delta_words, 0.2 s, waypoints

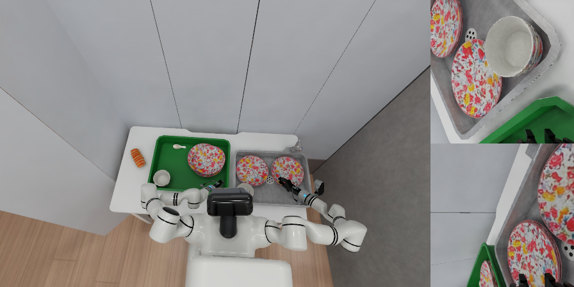R 383 1278 415, -58 45 68, 29 90 -34, 26. L 39 1320 406, 42 78 47, -53 63 -56, 18. Camera 1435, 0 89 46, 100 0 0

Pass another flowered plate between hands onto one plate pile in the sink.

R right 0 tipaway 0 open 1 L left 39 down 7 away 12 tipaway 5 ccw 11 tipright 5 open 1
